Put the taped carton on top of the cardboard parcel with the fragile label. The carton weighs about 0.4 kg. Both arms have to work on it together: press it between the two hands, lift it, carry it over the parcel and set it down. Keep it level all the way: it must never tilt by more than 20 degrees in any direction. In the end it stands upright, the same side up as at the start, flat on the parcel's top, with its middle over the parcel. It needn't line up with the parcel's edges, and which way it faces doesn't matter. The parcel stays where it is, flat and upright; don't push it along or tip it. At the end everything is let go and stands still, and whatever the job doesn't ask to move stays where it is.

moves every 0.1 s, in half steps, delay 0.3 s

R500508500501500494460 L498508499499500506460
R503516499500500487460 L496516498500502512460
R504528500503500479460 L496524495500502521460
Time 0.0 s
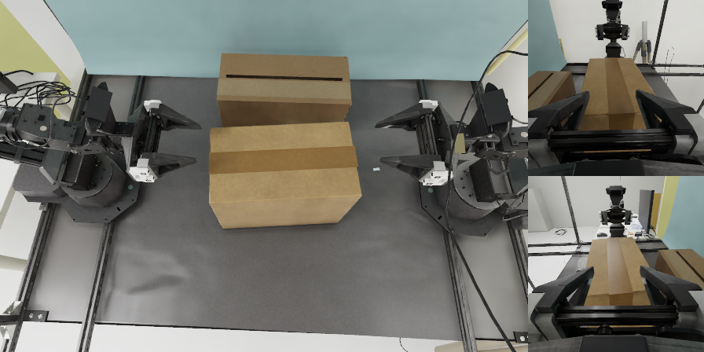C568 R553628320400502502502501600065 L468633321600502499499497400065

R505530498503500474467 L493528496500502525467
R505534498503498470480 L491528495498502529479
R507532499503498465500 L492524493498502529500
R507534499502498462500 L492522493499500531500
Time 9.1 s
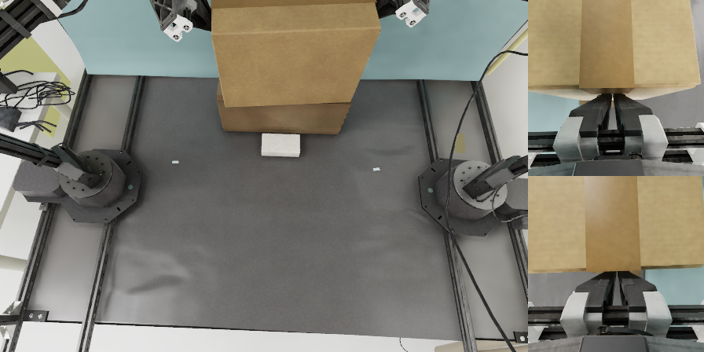C568 R550620385442581498495499600000 L475620379566575506507501400000

R470504463497492510500 L518510480496504491500
R473502462497492510500 L518508480498504492500
R474498463496492507500 L513506480497504494500
R477498462495492504500 L512506477496506495500
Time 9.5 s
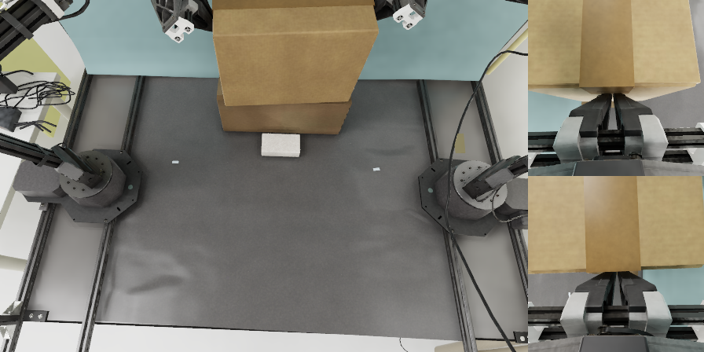C568 R550623387442581499495498600000 L475623381567574506508502400000

R481502464495490504500 L510510478495506497500
R482504465495492502500 L509510480495504497500
R482504465495492502500 L509510480493504496500
R482504465495492502500 L509508480493504496500
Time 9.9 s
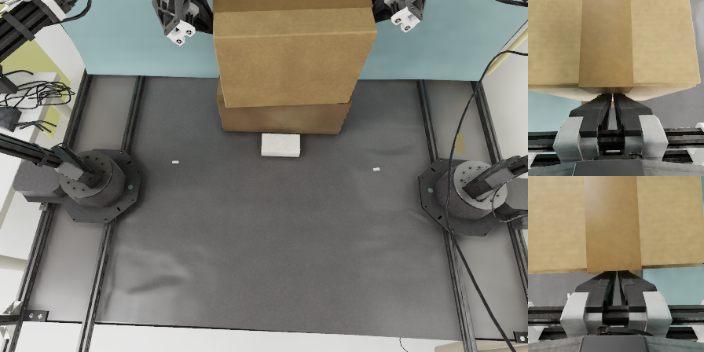C568 R550624387441581499495498600000 L475624381567574507508502400000

R482504465495492502500 L511508481495504497500
R482502465495492502500 L511508481495504497500
R482504465495492502500 L510508478494504499500
R482504465495492502500 L511508481495504497500
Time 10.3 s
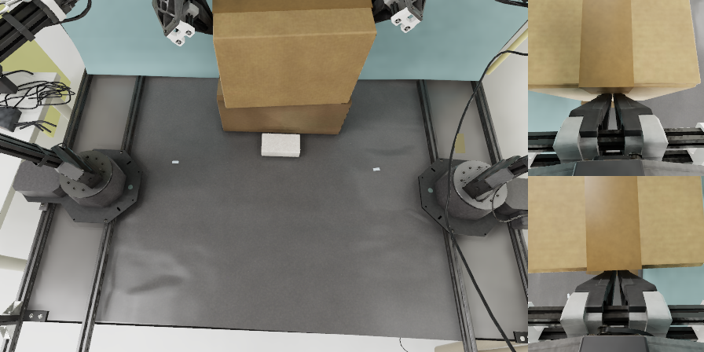C568 R550624387441581499495498600000 L475624381567574507508502400000

R483500468495492502500 L511508481495504497500
R482498470496492503500 L511508481495504497500
R484498471496494503500 L509508480494504499500
R484498471496494503500 L509508480494504499500
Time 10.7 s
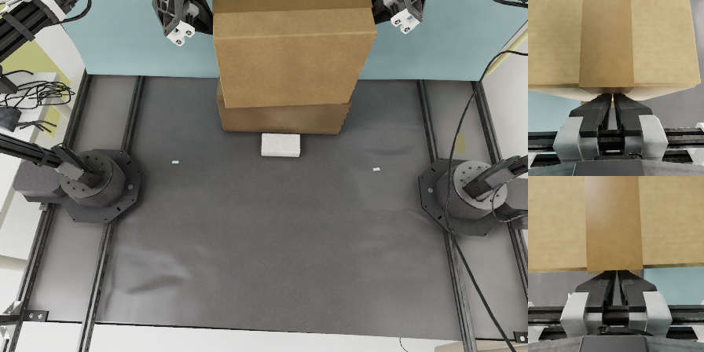C568 R550625387441581498495499600000 L475624381567574506508501400000

R483498473497492501500 L511508481495504497500
R483496473497492501500 L511508481496504498500
R484498475499494502500 L509506480495504497500
R484498475499494502500 L509508480494504499500
R484496475499494502500 L509508480494504499500
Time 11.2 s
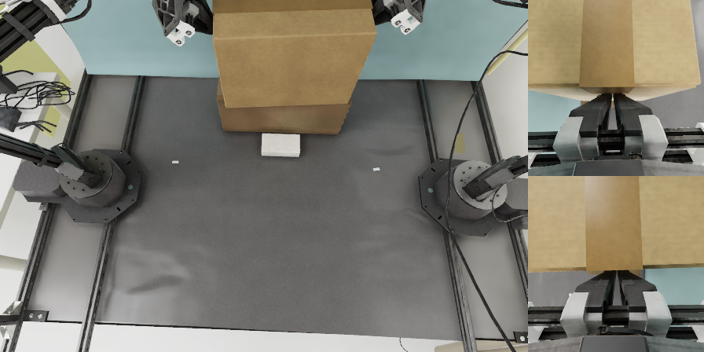C568 R550625386441581497495500600000 L475624381567574506508501400000

R484496475499494502500 L511508481495504497500
R484496475499494502500 L511508481496504498500
R483496477499494502500 L509508480494504499500
R484496475499494502500 L509508480494504499500
R483496477499494502500 L511508481496504498500
R483496477499494502500 L511508481496504498500
R484496475499494502500 L509508480494504499500
R510496490499496502540 L486502488498502499540
R534498500500500500540 L466498495500500500540
R529496502500500500540 L470496497500500500540
R545484509502504501536 L461488492499500497536
R557480513504506502522 L454488488499500497522
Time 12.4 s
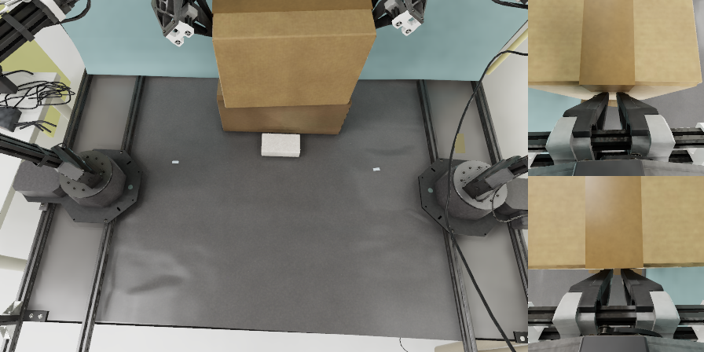C568 R551626385442581495492501600029 L473625381566575506508502400028

R559476514504506502510 L455486487499500497510
R556472510504506500500 L455480487
R557466508 L455474487
R550462509 L463474489
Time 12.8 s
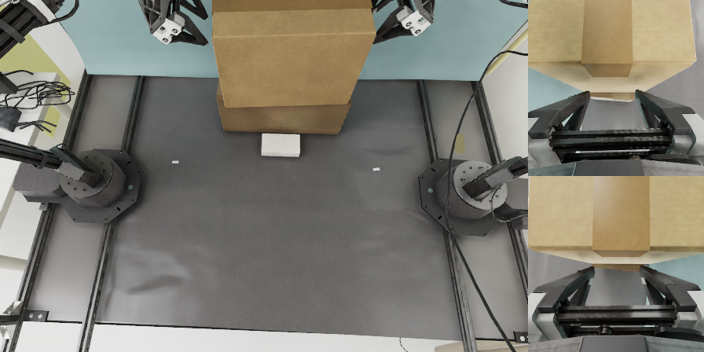C568 R556624385441581494492501600064 L467623381566574507508503400063

R540462510504504502500 L474472490
R526468510505504503500 L487476491
R520476509505504503500 L494480490
R516480509506504501500 L497486494
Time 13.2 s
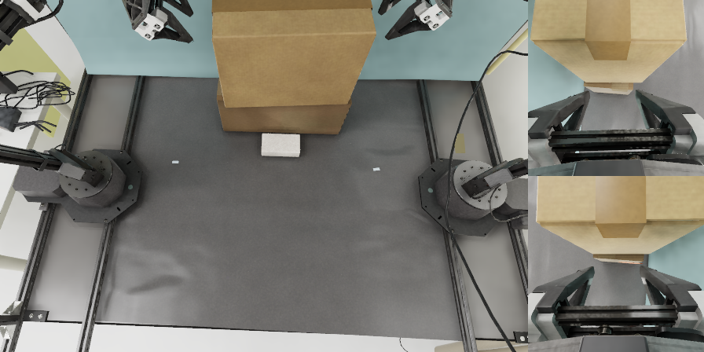C568 R562621385442581493492502600065 L461620381566575506508501400064

R516482509506506501500 L497486494
R518482510506506501500 L498488492
R518482510506506501500 L497488494
R514488508 L497492496
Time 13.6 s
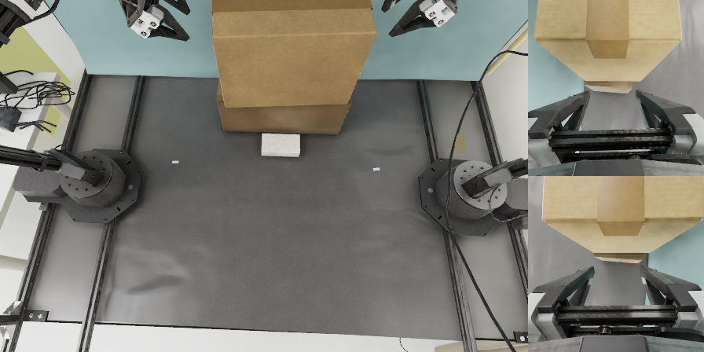C568 R562620385441581493492502600065 L461619380566575506508501400064

R509494505 L497496496
R504498502
hold
hold
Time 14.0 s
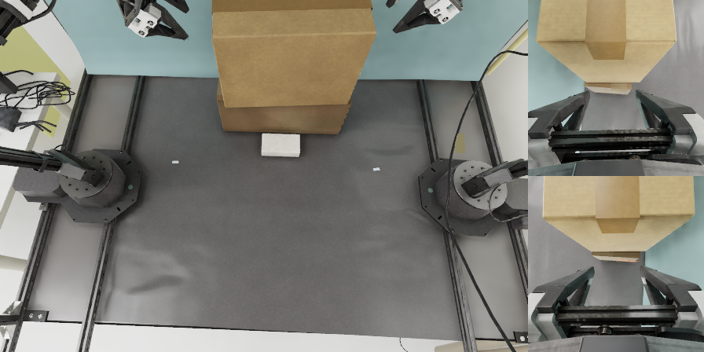C568 R564619386441581496494500600065 L460618380567574506508502400064

hold
hold
hold
hold
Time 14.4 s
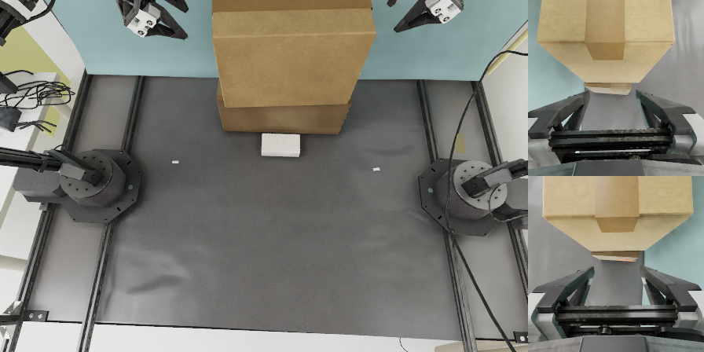C568 R564618386441581497494500600065 L460617380567574506508502400064

hold
hold
hold
hold
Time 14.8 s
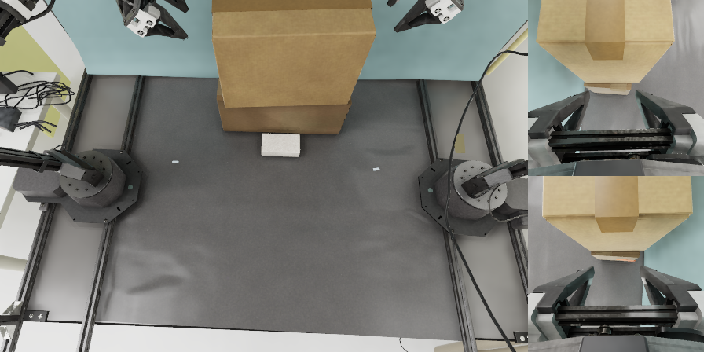C568 R565618386441581497494500600065 L460617380567574506507502400064

hold
hold
hold
hold
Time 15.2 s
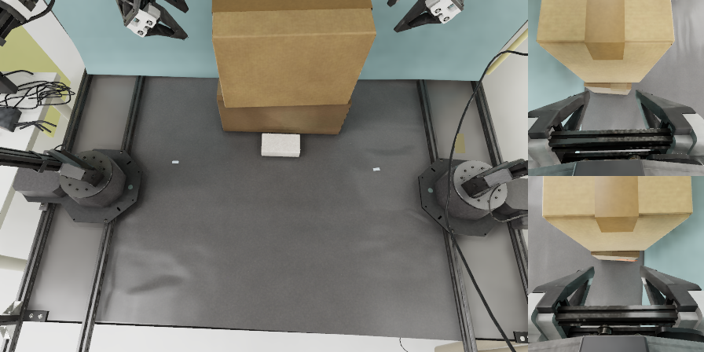C568 R565618386441581497494500600065 L460617380567574506508502400064

done
